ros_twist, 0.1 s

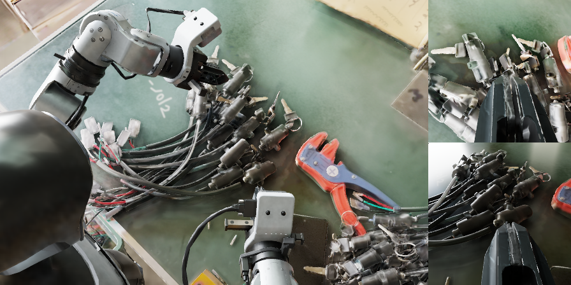R 281 -70 68, 65 67 -36, 69 -72 -9, 0. L 384 108 87, 65 -38 -66, -22 -92 32, 3. Camera 49 -199 758, 32 31 -90, 70 -72 0

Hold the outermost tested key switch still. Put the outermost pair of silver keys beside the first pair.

right_twist: {linear: {x: 0.000, y: 0.000, z: 0.000}, angular: {x: 0.00, y: 0.00, z: 0.00}}
right_gripper: {position: 0.000}
left_twist: {linear: {x: 0.034, y: -0.109, z: -0.011}, angular: {x: 0.51, y: 0.04, z: 0.17}}
left_gripper: {position: 0.024}
